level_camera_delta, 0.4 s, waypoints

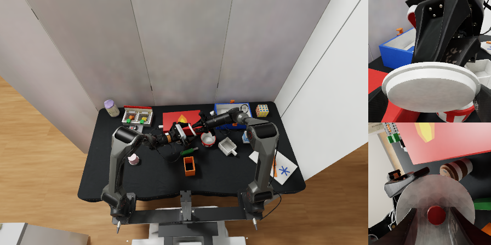R 40 900 560, -87 50 -2, 48 82 -31, 28. L 21 916 553, 88 20 42, 43 0 -90, 84. Camera 1042, -2 83 55, 100 3 0

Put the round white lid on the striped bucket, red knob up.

R500503500500500500472 L499499501500500500465
